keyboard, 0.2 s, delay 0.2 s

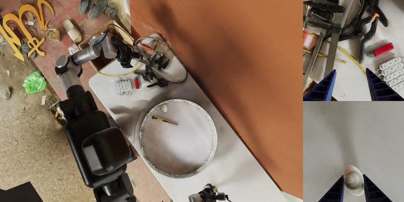R 416 1425 -437, 64 76 10, 16 -1 -99, 31. L -117 1316 383, 42 90 -8, -19 0 -98, 52. Camera 1474, 0 99 10, 100 0 0

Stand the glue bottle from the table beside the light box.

R> a4 r4 z21 L> x1
